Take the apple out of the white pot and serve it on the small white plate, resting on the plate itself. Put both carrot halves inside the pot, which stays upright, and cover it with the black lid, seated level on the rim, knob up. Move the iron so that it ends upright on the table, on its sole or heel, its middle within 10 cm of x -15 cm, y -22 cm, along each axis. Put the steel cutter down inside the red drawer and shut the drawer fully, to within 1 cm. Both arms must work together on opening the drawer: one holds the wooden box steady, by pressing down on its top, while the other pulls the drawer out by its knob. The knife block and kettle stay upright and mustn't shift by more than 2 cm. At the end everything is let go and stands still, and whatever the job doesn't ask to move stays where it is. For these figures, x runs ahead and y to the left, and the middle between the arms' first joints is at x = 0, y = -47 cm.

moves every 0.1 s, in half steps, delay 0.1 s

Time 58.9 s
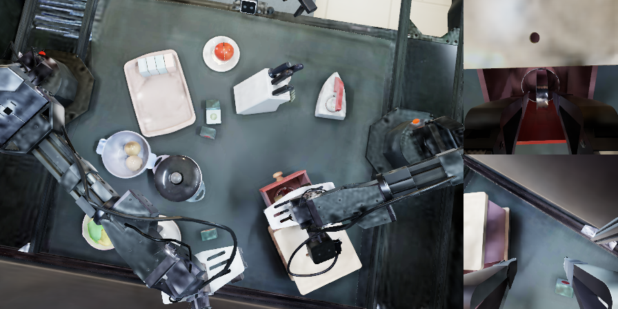C585 R497653207535588467589480541049 L531680241499600502592500538029

hold
L496496500
L496496500
L496496500
L496498500
L498478500
L498456500
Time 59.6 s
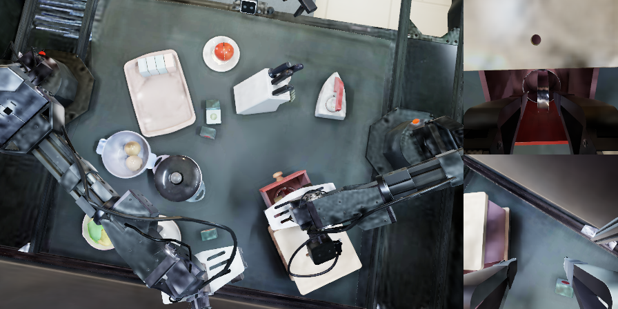C585 R497653207535588467589480541049 L532679241500600503592499538029

L493438512488500497500
L489430524478498495500
L471436559463500486520
L458444586451500482520
L460484588451502480511
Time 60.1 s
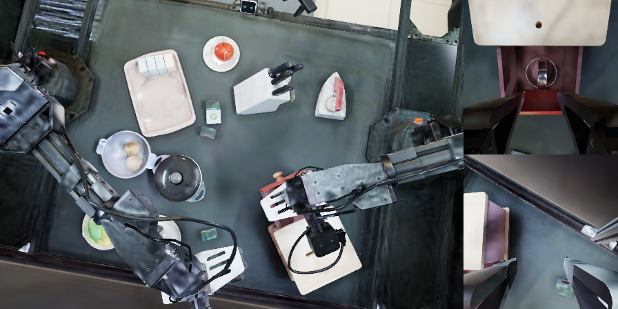C585 R497653207535588467589480541049 L528667249508598485591499542048

L467522575455502480500
L485564531453498480500
L496588504449498478500
L511578472459500482500
L524558455471500487500
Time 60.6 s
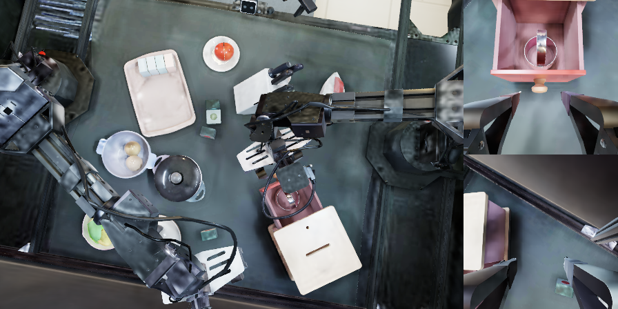C585 R497653207535588467589480541049 L524680257523585453591499542049

L533530439484500493500
L535514431492498496500
L537506426
L539498426
L537496434
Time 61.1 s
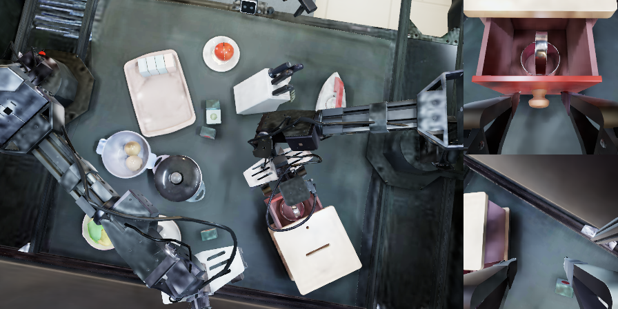C585 R497653207535588467589480541049 L530685243526581448590499543049

L530496443
L526496453
L524496463
L521494467
L521492469
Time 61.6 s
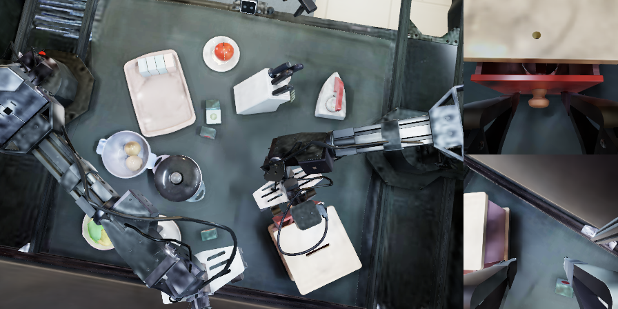C585 R497653207535588467589480541049 L534686234526581448590499543049

L515492479
L511494486
L508494494
L508494494
L508494494
L508494496
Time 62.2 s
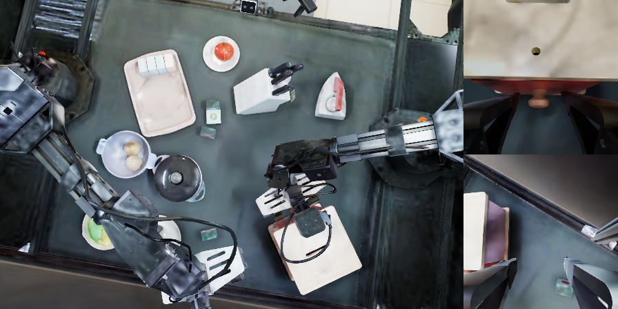C585 R497653207535588467589480541049 L535685232526581447590499543049

L504496496
L504496498
L502498498
hold
hold
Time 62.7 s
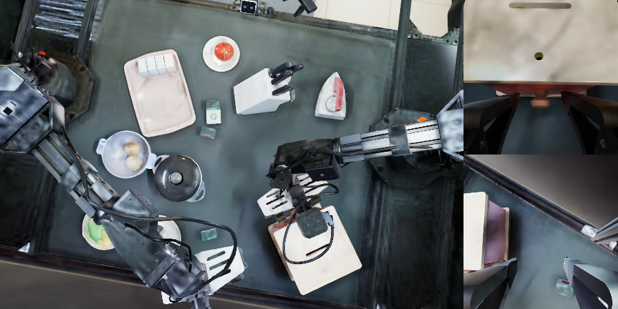C585 R497653207535588467589480541049 L536685231525581447590500543049

hold
L493490514
L489478528
L478456545
L468440557
L467424559
L470416557
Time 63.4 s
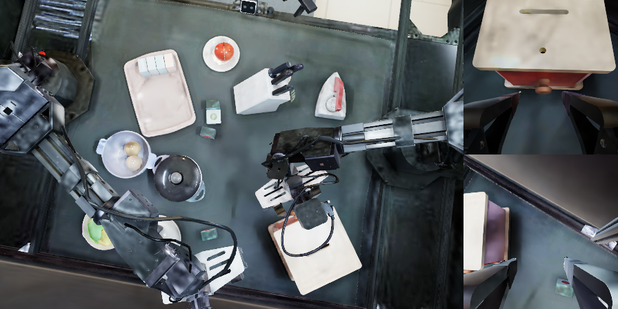C585 R497653207535588467589480541049 L534676238527580447590499544049

L476428545
L478444537
L483468523
L489484516
L492494510
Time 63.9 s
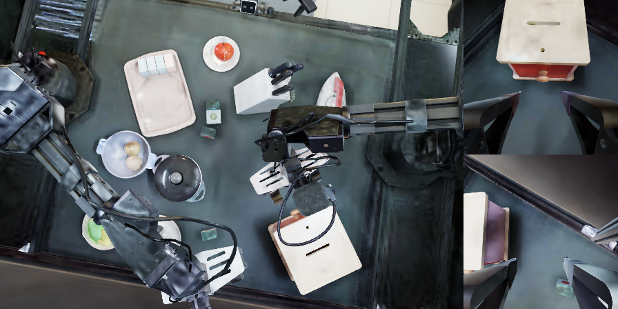C585 R497653207535588467589480541049 L531666243528580447590499544049

L490496510
L490496510
L490496510
L494498510
L496500506
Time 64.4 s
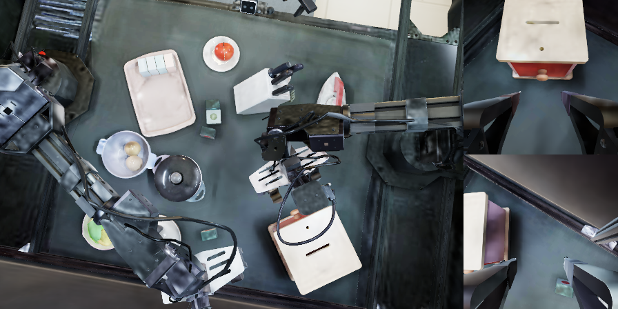C585 R497653207535588467589480541049 L531665244526581447590499543049

L496498502
hold
hold
hold
hold
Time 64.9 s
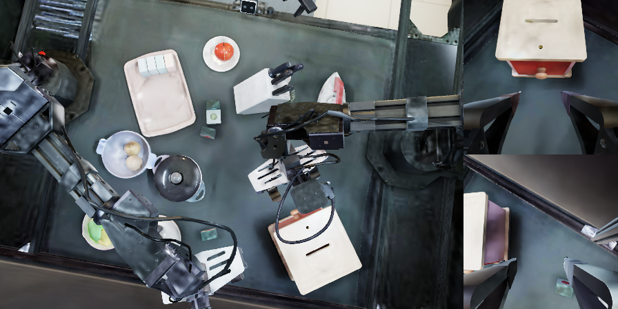C585 R497653207535588467589480541049 L530665245526581447590499543049

hold
hold
hold
hold
hold
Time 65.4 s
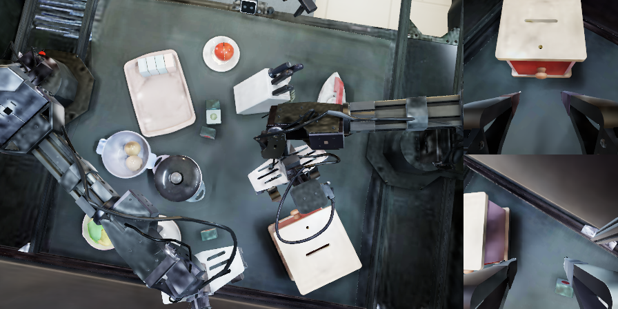C585 R497653207535588467589480541049 L530665245526581447590499543049

hold
hold
hold
hold
hold
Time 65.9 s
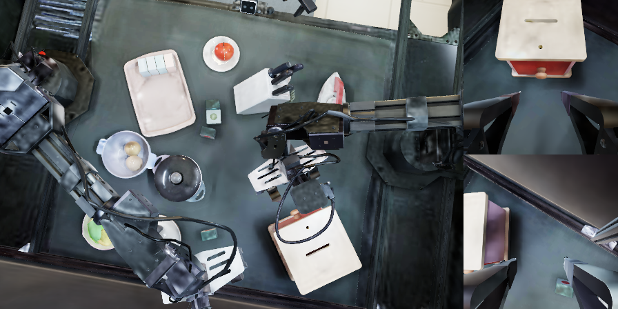C585 R497653207535588467589480541049 L530665245526581447590499543049

done
